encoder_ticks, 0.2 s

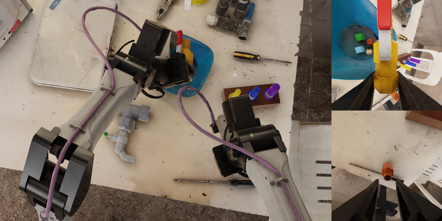R joints 21 95 67 -62 0 -8, 267 -126 106, 0 0 -100, 48 -88 0, 36. L joints -17 118 88 -32 26 -40, 452 20 113, 29 -54 -79, 19 -78 60, 40. Camera 142 12 990, 23 4 -97, 17 -99 0
2288,3124,2810,1340,2047,1961,36,1858,3386,3052,1683,2342,1593,40

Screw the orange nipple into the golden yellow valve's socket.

2285,3133,2785,1370,2046,1987,50,1858,3386,3052,1683,2342,1593,0
